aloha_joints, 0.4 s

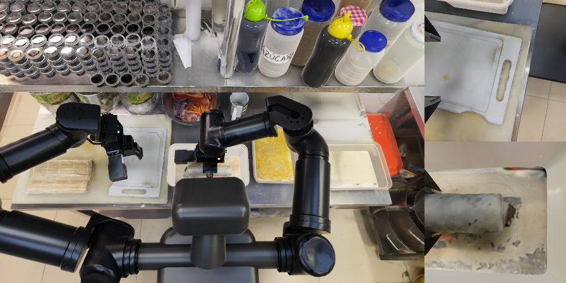R joints 86 -168 -70 -104 -94 70 -5, 326 -10 33, -1 0 -100, 100 -1 -1, 40. L joints 37 113 29 -122 -4 -34 -67, 330 278 174, 0 0 -100, -18 98 0, 66. Camera -16 3 1067, 41 -2 -91, -1 -100 2
[0.642, 1.976, 0.502, -2.136, -0.073, -0.588, -1.171, 0.62, 1.496, -2.939, -1.230, -1.808, -1.639, 1.224, -0.084, 0.38]

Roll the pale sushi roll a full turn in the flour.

[0.642, 1.976, 0.502, -2.136, -0.073, -0.588, -1.171, 0.63, 1.496, -2.967, -1.188, -1.722, -1.499, 1.187, 0.056, 0.50]
